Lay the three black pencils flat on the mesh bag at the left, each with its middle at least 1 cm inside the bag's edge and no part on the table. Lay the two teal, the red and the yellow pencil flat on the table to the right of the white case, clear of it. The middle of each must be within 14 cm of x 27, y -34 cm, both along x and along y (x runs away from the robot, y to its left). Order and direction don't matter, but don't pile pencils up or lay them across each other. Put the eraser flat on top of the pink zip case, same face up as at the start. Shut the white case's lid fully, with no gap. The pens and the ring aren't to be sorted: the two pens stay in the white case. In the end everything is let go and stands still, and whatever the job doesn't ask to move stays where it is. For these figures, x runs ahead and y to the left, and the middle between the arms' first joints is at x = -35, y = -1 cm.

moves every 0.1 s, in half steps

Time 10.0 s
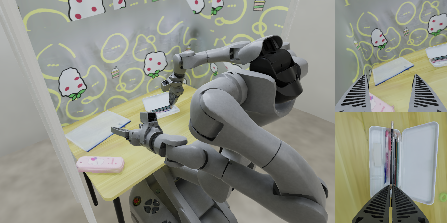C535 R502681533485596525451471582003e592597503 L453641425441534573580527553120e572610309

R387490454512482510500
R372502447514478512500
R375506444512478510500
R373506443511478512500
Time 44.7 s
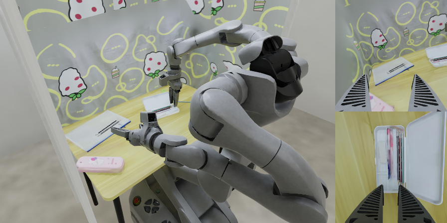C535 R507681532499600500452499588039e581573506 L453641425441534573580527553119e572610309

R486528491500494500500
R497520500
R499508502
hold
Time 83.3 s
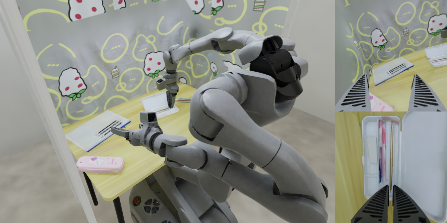C535 R504690539500600500448500585010e573580502 L453641425441534573580527553119e572610309

R496500499
R497500500500500500495
R497500500500500500495
R498500499500500500496
hold
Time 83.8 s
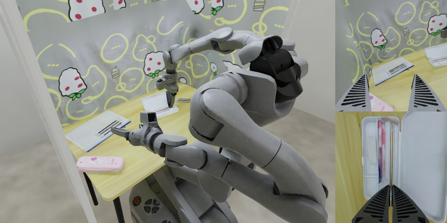C535 R503690539500600501448499585005e573579502 L453641425441534573580527553119e572610309

hold
R500500500500500500507
R500488500
R500474500
R505446507
R509426511
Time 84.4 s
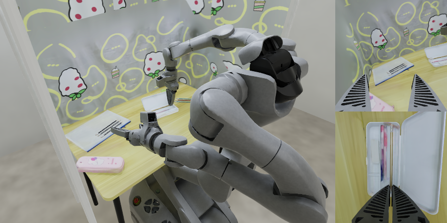C535 R503685538500600500447500585005e574577503 L453641425441534573580527553119e572610309

R543418533502516501500
R577422552502530501500
R605434570502540501500
R613442577502544501500
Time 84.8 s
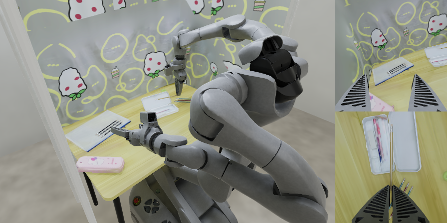C535 R519670548500600500466500594005e586567507 L453641425441534573580527553119e572610309

R622464582500544500500
R625484581500542500500
R628500581500544500500
R626506583502546501500
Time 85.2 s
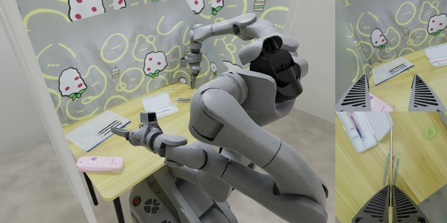C535 R543667564500600501495499600005e598567508 L453641425441534573580527553119e572610309

R590552558500532500500
R557596532500516500500
R522600508
R508582499
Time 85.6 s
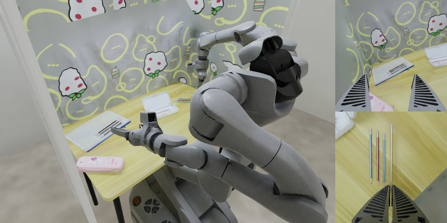C535 R554683571500600501506499600005e601575508 L453641425441534573580527553119e572610309

R500558497
R498544499
R497522500
R496506499
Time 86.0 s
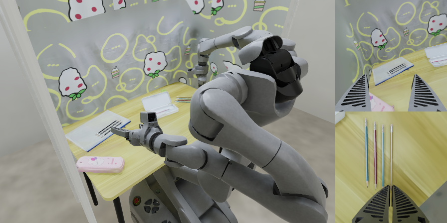C535 R554690570500600501506499600005e600580508 L453641425441534573580527553119e572610309

R494498500500500500514
R494498500500500500513
R496498502500500500508
hold
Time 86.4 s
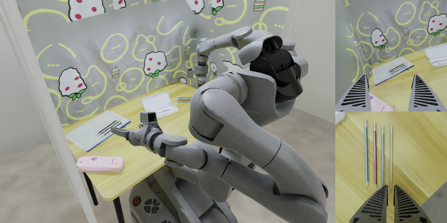C535 R554690570500600501506499600016e599580508 L453641425441534573580527553119e572610309

hold
hold
R497474500
R496448499
R473440495504490501521
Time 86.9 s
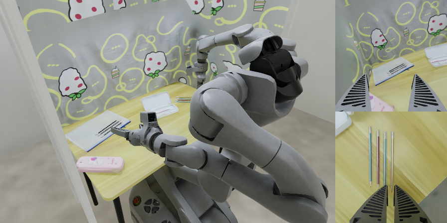C535 R551684570500600501504499600021e599577508 L453641425441534573580527553119e572610309

R451444490507480501521
R426454485510472503511
R412462481513466503500
R403464476512464502500
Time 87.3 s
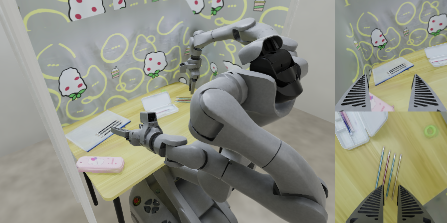C535 R537676566498600507484492598036e598570508 L453641425441534573580527553119e572610309

R399464478510464503500
R397464476512462505500
R397462473513462503500
R396462475513464503500
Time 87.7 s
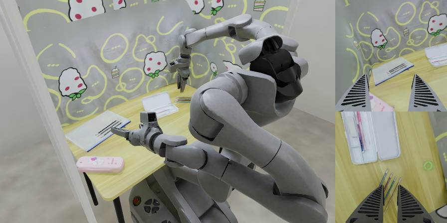C535 R517669561493599514460484590036e592567508 L453641425441534573580527553119e572610309

R396462475512464505500
R438478484506478502500
R477490493503492500500
R496496502
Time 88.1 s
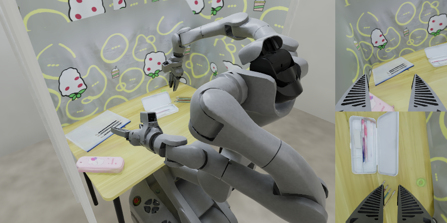C535 R507666558490598517449480584036e587565507 L453641425441534573580527553119e572610309

Re502508501
R502498504e504508501
R507506498
R503502500
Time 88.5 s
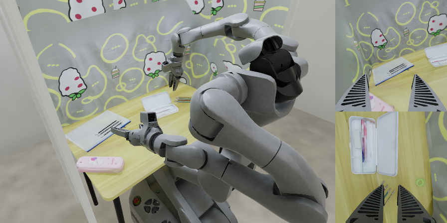C535 R506666558490598517449480584036e587566507 L453641425441534573580527553119e572610309

hold
hold
hold
hold
hold
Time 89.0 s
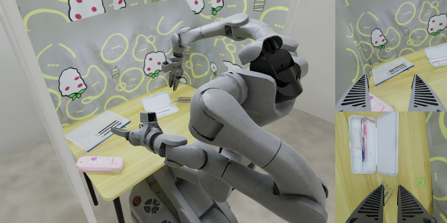C535 R507666559490598517449480584036e587566507 L453641425441534573580527553119e572610309

hold
L498498506503500500500e497506500
L495496522511496496500e489520507
L491492545521494491500e477540512
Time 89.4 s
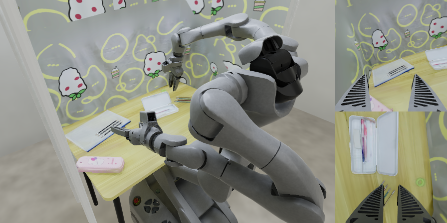C535 R507666559490598517449480584036e587566507 L453641426440532573580525555119e571611310

L490492568529494488500e462560520
L491492592535492483500e449574530
L498498614536494476500e436586542
L511504632533498473500e422590552
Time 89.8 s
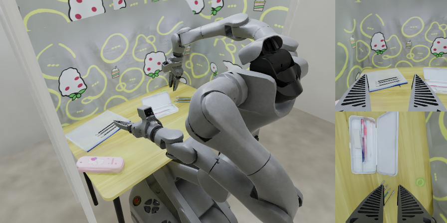C535 R507666559490598517449480584036e587566507 L452640447440522577578496562119e559627317

L529510649529502472500e412588562
L549522662522508471500e401584571
L570530669512514473500e392574582
L588540666501518477500e386564589
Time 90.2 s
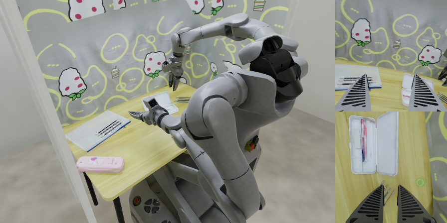C535 R507666559490598517449480584036e587566507 L465647479450525583578471556119e540642332

L600548652490522484500e382550594
L601556632482524493500e382536594
L592564608476522501500e383520592
L572570579472520508500e390508588
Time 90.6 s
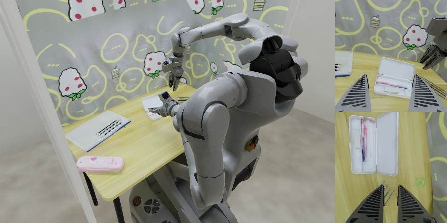C535 R507666559490598517449480584036e587566507 L487661503465539585584473547119e519649349

L549568554470518514500e398496581
L527566533469516518500e408488572
L506556518472512521500e422484562
L491546508478508520500e438482549
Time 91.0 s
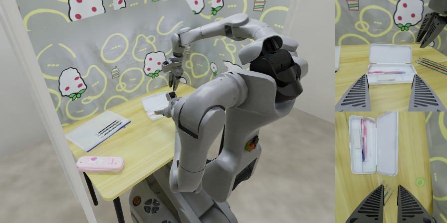C535 R507666559490598517449480584036e587566507 L494675509468553579590492542119e502647363

L483532504483504517500e453484537
L486518501489502509500e471490522
L493504502e487494510
hold
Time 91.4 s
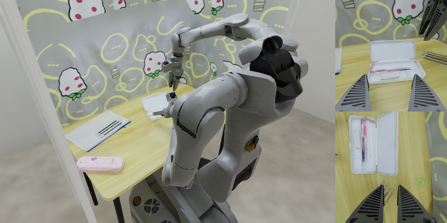C535 R507666559490598517449480584036e587566507 L491678509466556576591500541119e497646367

hold
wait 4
L499506507500498500495
L498510512500494500495
L490510518502488501493e544508519
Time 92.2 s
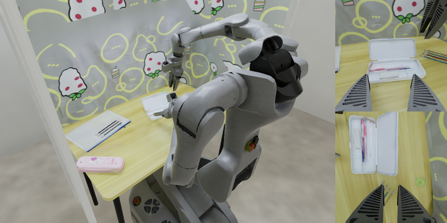C535 R507666559490598517449480584036e587566507 L492680510465557575591500542114e497646368

L488512521502486501493e554510522
L495526522500484497493
L487528525501480498493
L486520522501486498493
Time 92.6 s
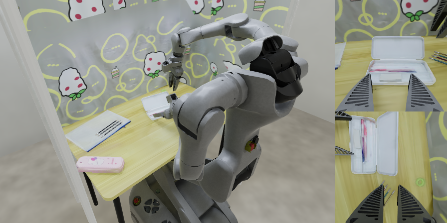C535 R507666559490598517449480584036e587566507 L489685515456556570585500553100e507646374

L489510519501494498493e534500516
L487506515502498501493e530502507
L502516510500500500493
L496512505500500500493
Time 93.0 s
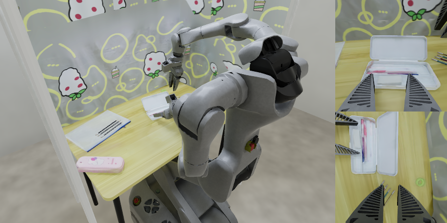C535 R507666559490598517449480584036e587566507 L487687518455556570584500554087e511646376

L496502502500498500493
L494496500500498500493
L496496502500500500493
L494496500502500501493
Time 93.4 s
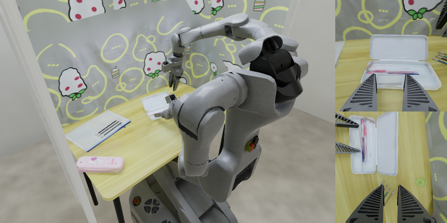C535 R507666559490598517449480584036e587566507 L487687518455556569584500555075e511646377

L497496500502500501493
L497498500500500500493
L500500500500500500493
L500498500500500500493
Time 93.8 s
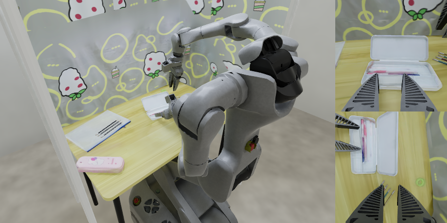C535 R507666559490598517449480584036e587566507 L487687518455556569584500555064e510646376

L500498500500500500493
L500500500500500500493
L500502500500500500493
L500502500500500500495
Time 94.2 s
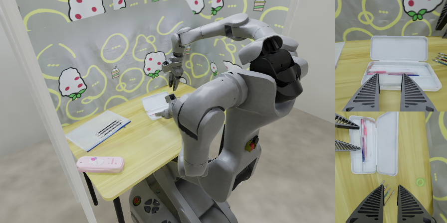C535 R507666559490598517449480584036e587566507 L487687518455556569584500555061e510646377

L500502500500500500495
L500502500500500500507
hold
hold
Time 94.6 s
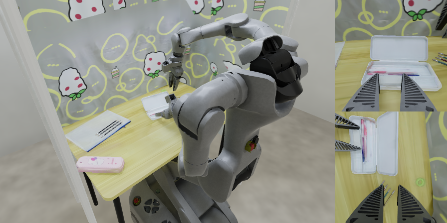C535 R507666559490598517449480584036e587566507 L487687518455556569584500555061e510646377

hold
L497488497
L495476496
L486468491
L482464487
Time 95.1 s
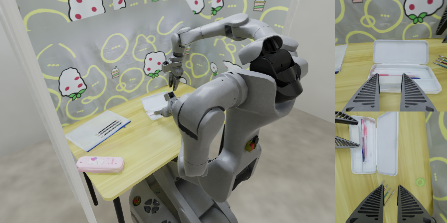C535 R507666559490598517449480584036e587566507 L485683517454556569584500555061e510646376

L458462472e501504480
L438462458e493506471
L434470432500498500500
L437476416500496500500
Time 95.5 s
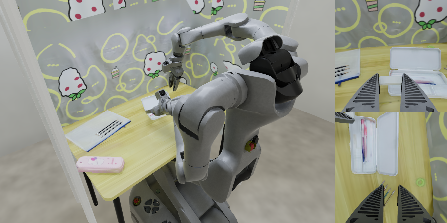C535 R507666559490598517449480584036e587566507 L471675506453555569583500556061e509648368

L445490394498496499500
L453498382498494499500
L455504376498494499500
L457504377498494499500
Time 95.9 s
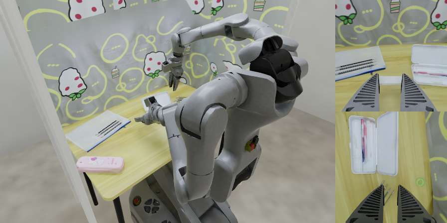C535 R507666559490598517449480584036e587566507 L459673483449555566579500561061e509648349

L457502375498494499500
L460504377498494499500
L460504377498494499500
L460502380498494499500e507454380
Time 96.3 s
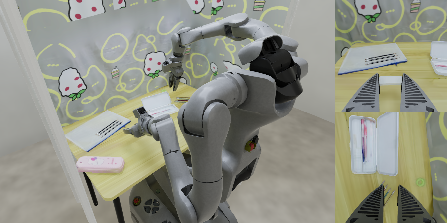C535 R507666559490598517449480584036e587566507 L447672458446555563576500565061e511643327

L461502378498494499500e511442381
L457502377498494499500
L463506380500494497500
L463506380500494497500
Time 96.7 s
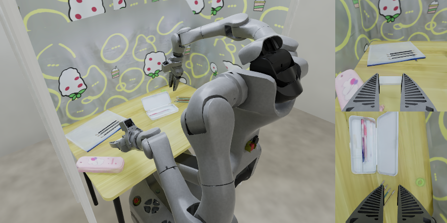C535 R507666559490598517449480584036e587566507 L436671433442555560572500570061e516631306

L465508387500494497500
L468512395498494499500
L486530433
L497548466
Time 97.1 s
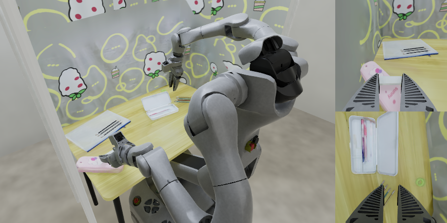C535 R507666559490598517449480584036e587566507 L430674416440555558570500572061e523620294

L499538486
L500524494
L502510501
hold
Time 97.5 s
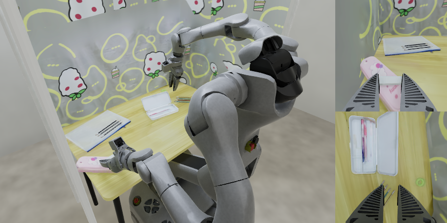C535 R507666559490598517449480584036e587566507 L430678415440556558570500572061e523619293

L500500500500498500524
L498500499500498500524
L497498500500500500514
hold
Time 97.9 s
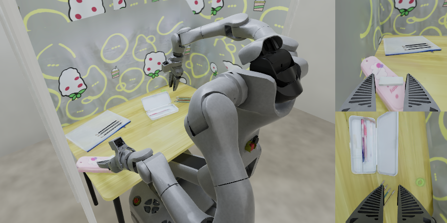C535 R507666559490598517449480584036e587566507 L429678415440556557569500572084e523619293

hold
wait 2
L502488501503500500500
L503476500503500503500
L511468493506500505500
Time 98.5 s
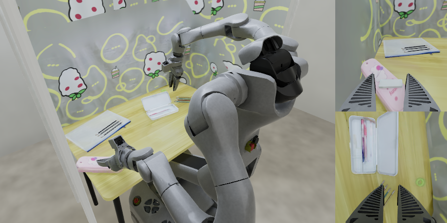C535 R507666559490598517449480584036e587566507 L430675415439554559569500572084e525618292

L514464486508500506500
L521460476506500508500
L526456469508500509500
L519476477503500505500
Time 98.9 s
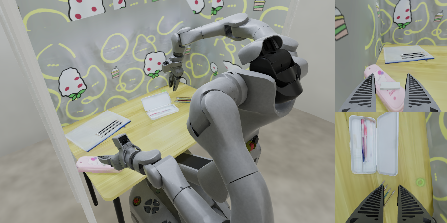C535 R507666559490598517449480584036e587566507 L433666412437547562570499572084e532610288

L509496486
L500500494
L498502496
L498502496
L498502496
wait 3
R471502488
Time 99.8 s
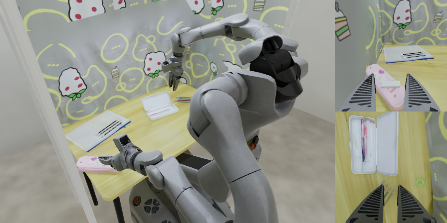C535 R506666559490598518449480584036e585566507 L434666411437547562570500572084e533609287

R440504475
R411506459
R401510453
R405518454
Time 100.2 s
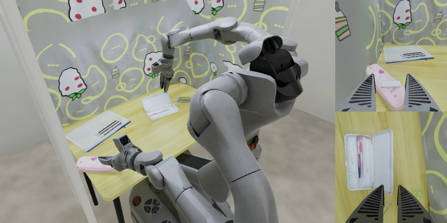C535 R492666554490598518450479584036e573569503 L434666411436547561570500572084e533609287

R414528456
R448546469
R474560481
R492554491
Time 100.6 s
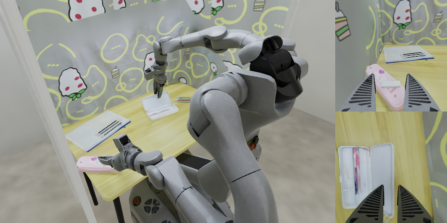C535 R481675549490598517450480584036e562577496 L434666411436547561570500572084e533609287

R496542489
R502510486
R505486481
R510472479
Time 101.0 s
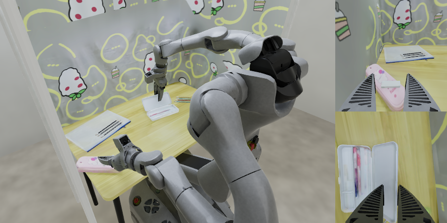C535 R482677546490598517449480584037e563577497 L434666411436547561570500572084e533609287

R508466481
R510466479
R510468479
R511470478
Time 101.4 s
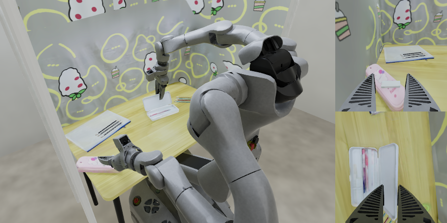C535 R485672541490598517449480584037e568572501 L434666411436547561570500572084e533609287

R512472476
R516474472
R520478464
R523488457497500500500
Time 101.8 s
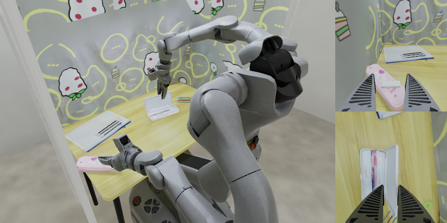C535 R489668535490598517449481584037e573567503 L434666411436547561570500572084e533609287

R529496454494500498500
R530506452493500496500
R527514452493498496500
R525524455491498495500
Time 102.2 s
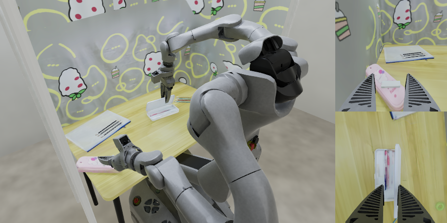C535 R494669526492599513448485584037e576567504 L434666411436547561570500572084e533609287

R523534457490500494500
R522542461490500494500
R521546463490500494500
R516546469490500494500
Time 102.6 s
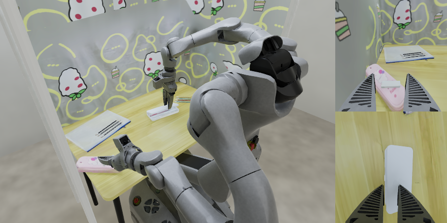C535 R498677519497600505448494585037e576570504 L434666411436547561570500572084e533609287

R511544478491500495500
R507532485493498496500
R506522490495498496500
R503514497
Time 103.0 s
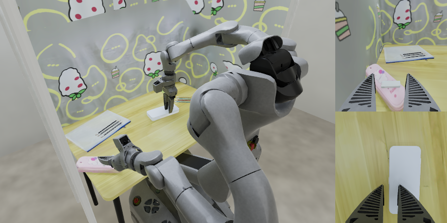C535 R499682516499600501448499585037e575573504 L434666411436547561570500572084e533609287

R501512498
R501510498
R501508498
R501508498
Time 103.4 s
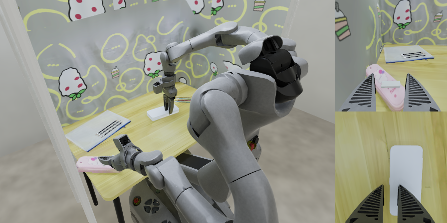C535 R500684516499600501448499585037e575574503 L434666411436547561570500572084e533609287

R501510498
R503508497
R503510497
R503508497
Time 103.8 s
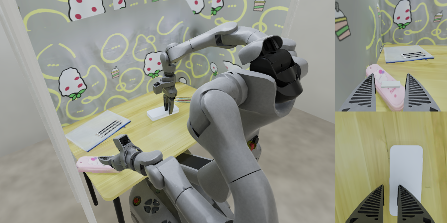C535 R500684516499600501448499585037e575574503 L434666411436547561570500572084e533609287

R503508497
R503490497
R503472497
R504456498498500499524
R504452501500500500524
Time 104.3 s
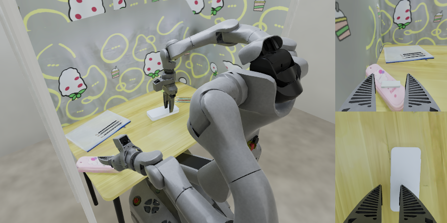C535 R500678516499600501448499585053e576571504 L434666411436547561570500572084e533609287

R507438501500500500513
R511426499
R507450504
R503482503
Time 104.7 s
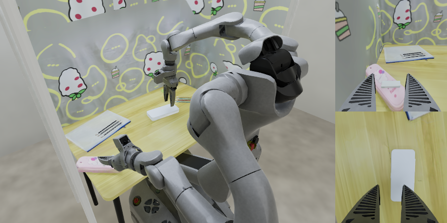C535 R501668516499600501448499585060e577564505 L434666411436547561570500572084e533609287

R504500498
R504502498
R504502498
R504502498
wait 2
